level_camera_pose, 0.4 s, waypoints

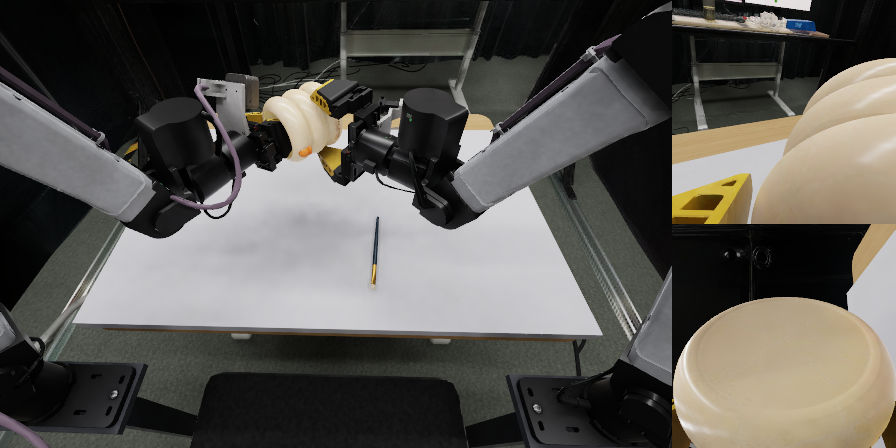R -27 291 424, -78 3 63, 2 100 -1, 91. L -100 301 451, 53 6 85, 84 -16 -51, 37. Camera 463, -1 79 61, 100 1 0
R493573356422503563502600499091 L475575363553506585584484449037

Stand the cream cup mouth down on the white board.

R492573356422503563505600502050 L463574345551515585586483451038
